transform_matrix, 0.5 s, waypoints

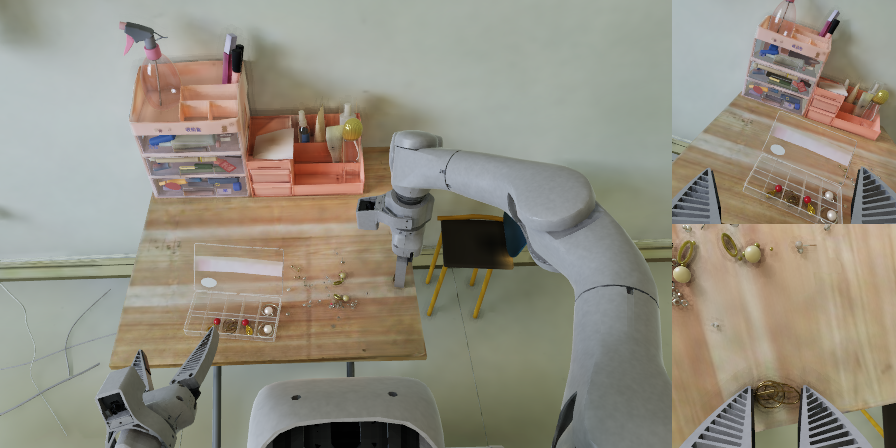R 588 -140 16, 0 -1 -100, 98 -20 0, 39. L 345 257 172, 93 0 -35, 11 -94 31, 119. Camera -123 5 995, 66 -1 -75, -3 -100 -1
right matrix: 0.201 0.980 -0.001 0.588 0.980 -0.201 -0.007 -0.140 -0.007 0.000 -1.000 0.016; gripper: 0.039
left matrix: 0.336 0.114 0.935 0.345 0.330 -0.944 -0.003 0.257 0.882 0.309 -0.355 0.172; gripper: 0.119

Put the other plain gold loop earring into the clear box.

right matrix: 0.203 0.979 -0.003 0.588 0.979 -0.203 -0.003 -0.138 -0.003 -0.002 -1.000 0.020; gripper: 0.031
